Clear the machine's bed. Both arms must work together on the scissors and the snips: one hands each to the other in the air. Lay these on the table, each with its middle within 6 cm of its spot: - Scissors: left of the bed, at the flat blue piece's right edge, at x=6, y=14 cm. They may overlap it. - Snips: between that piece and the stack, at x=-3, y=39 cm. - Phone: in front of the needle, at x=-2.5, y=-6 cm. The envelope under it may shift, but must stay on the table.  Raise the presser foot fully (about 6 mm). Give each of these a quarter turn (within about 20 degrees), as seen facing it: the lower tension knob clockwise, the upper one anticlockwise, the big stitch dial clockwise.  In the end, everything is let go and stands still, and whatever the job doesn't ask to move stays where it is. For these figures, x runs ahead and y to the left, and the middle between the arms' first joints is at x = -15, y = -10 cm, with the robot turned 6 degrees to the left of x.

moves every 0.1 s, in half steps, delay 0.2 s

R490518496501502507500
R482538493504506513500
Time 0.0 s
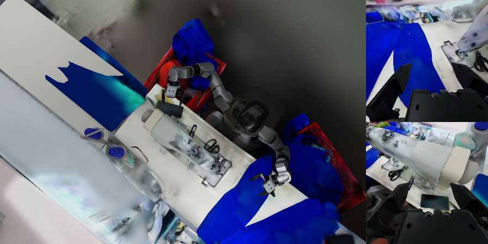C580 R486804324489560421401504516083e532789370 L599826216430559461448494585082e640822265

R476560487506510520493
R475574486508512526493
R479566484508508523495
R492568483508510526493
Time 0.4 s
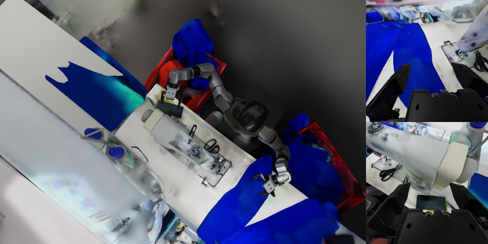C580 R483809323482560422402498520080e533792371 L599826216430559461448494585082e640822265

R502574482507512530494
R509554483504508524500
R520548480504508524500
R527548479504512527500
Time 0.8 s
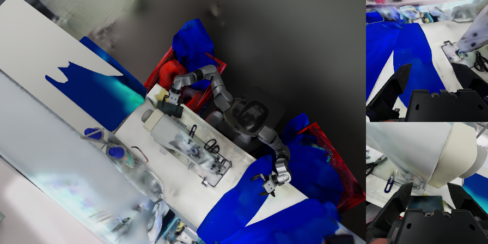C580 R481823321465558427406481530070e539802372 L599826216430559461448494585082e640822265

R526536480503508523500
R527524479503504520500
R526522483501506518500
R531524483498510521500
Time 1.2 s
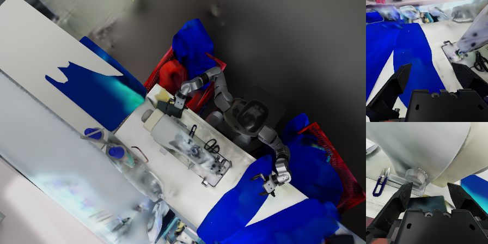C580 R484830319452553430412469537070e548808372 L599826216430559461448494585082e640822265

R531520478498508521500
R528514480498506518500e541508496
R524512482498504516500e531502497
R520508483500502511500
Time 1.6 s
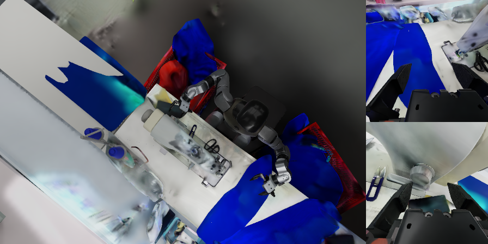C580 R489834317441547434419461544070e555812370 L599826216430559461448494585082e640822265

R516504485497502511500
R516502485497504511500
R516504485494504511500
R516504482497504511500
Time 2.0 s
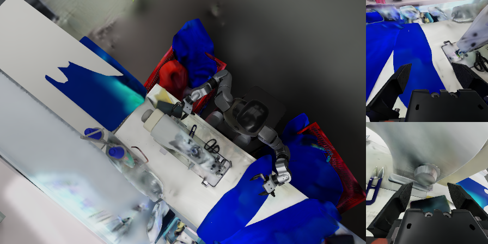C580 R490836316436542436423456547070e559813370 L599826216430559461448494585082e640822265

R514504483497504511500
R513502485496502510500
R511498486496498507500
R509496489
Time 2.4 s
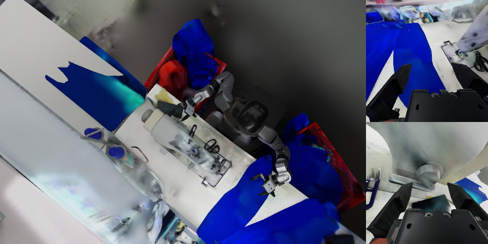C580 R492838315430537439429452552070e563815368 L599826216430559461448494585082e640822265

R507496490
R506496492
R506496492
R504496493
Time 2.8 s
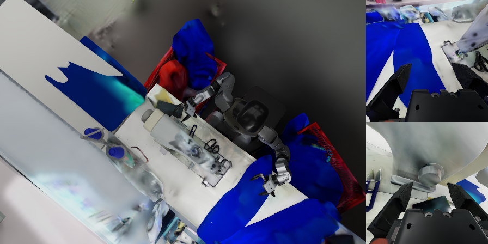C580 R492838314429534438430452553070e564815367 L599826216430559461448494585082e640822265

R504498496
hold
hold
hold
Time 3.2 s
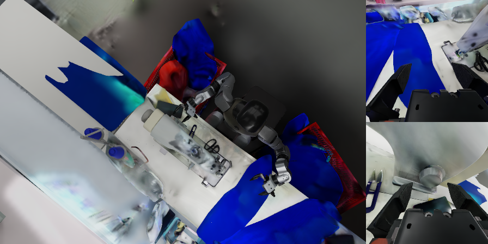C580 R493837313430534437430452552070e564816367 L599826216430559461448494585082e640822265

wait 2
R492502494
R485504487
R477506483501500501500
R476510487
R482508493
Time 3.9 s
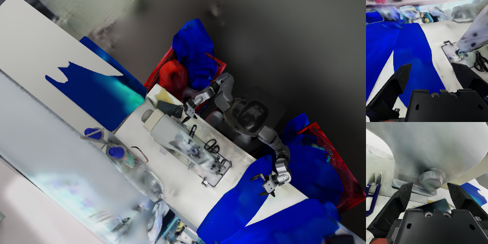C580 R492837311430533437430451552070e562817367 L599826216430559461448494585082e640822265

R490508499
R496506501
R497502500501500501467
R497502500501500501467
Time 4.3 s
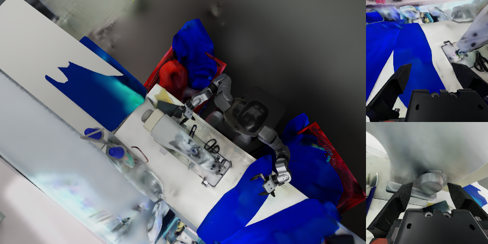C580 R489838310430533437430451552070e559818366 L599826216430559461448494585082e640822265

R499500499500500500480
R500502497500498500484
R500502497500498500484
R500502497501498499484
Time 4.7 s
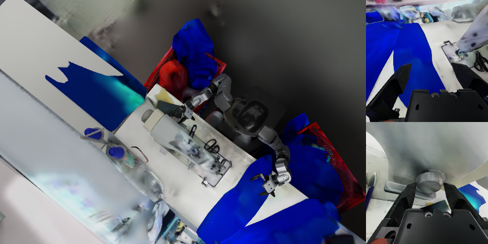C580 R489838311429533438431450553054e559818366 L599826216430559461448494585082e640822265

R500502497492498486490
R500502497482498473490
R499502499475498463490
R499502499472498460490
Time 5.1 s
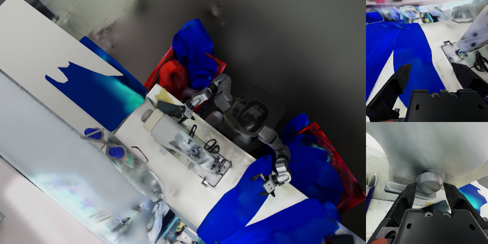C580 R489838311430534437430454554054e559819366 L599826216430559461448494585082e640822265

R500502500473498462490
R500502500475498463490
R500502500476498464490
R499502501476500464490
